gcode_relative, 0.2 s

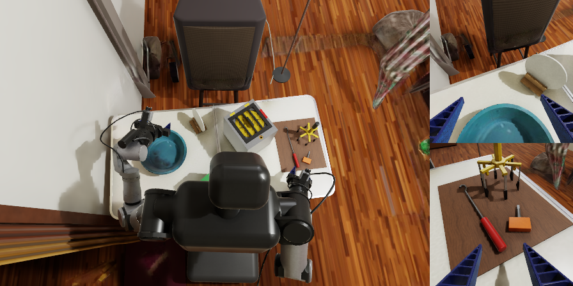R 251 -406 75, 86 -27 -44, -30 -95 -1, 55. L 433 314 262, 77 -23 -60, -26 -96 4, 103. Camera -45 28 1403, 31 1 -95, 2 -100 -1

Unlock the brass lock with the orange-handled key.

T1 G91 G1 X3.0 Y-9.9 Z-5.8 A-0.1 B-0.2 C-1.3 S55.0
